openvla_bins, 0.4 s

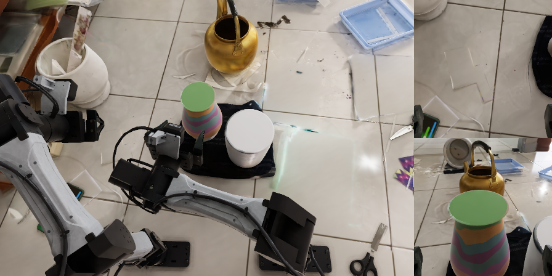R -61 -20 678, 31 -79 53, 95 25 -18, 97. L -303 -33 638, 9 -12 99, 100 -1 -9, 98. Camera 861, -7 -40 -91

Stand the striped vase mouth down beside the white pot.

128 128 127 128 128 128 255 128 128 128 128 128 128 255
